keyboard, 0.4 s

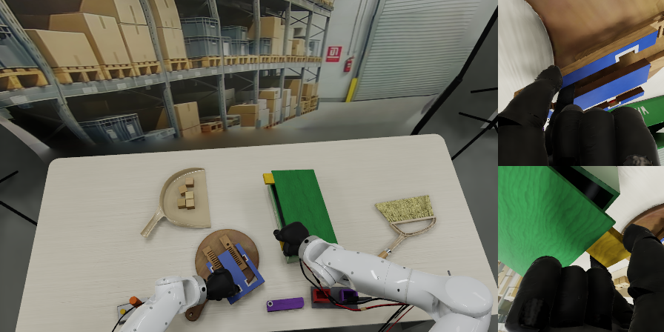R 102 1235 401, -45 89 -10, 21 -1 -98, 38, tips 7 -112 206, 12 -161 199, -3 -123 128, 10 -123 116, 29 -121 107. L -93 1312 272, 12 98 -17, 75 2 66, 12, tips 6 135 215, 0 152 199, -14 122 126, 0 125 114, 14 123 106. Camera 1369, -1 87 49, 100 1 0

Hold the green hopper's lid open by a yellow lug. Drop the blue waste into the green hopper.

R> d23 r47 w5 k3 j16 x38 L> d34 r32 w30 i1 e1 j1 x12
